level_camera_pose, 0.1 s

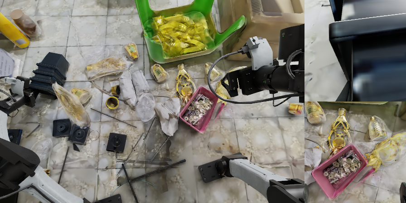R 265 455 217, -14 89 44, 95 0 30, 98. L -538 730 287, 28 60 75, 94 -1 -34, 6. Camera 765, 0 96 29, 100 0 0
R566614304486589544595500530098 L365683322528560575594499466006

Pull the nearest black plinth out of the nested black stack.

L365673321530546583594500466000
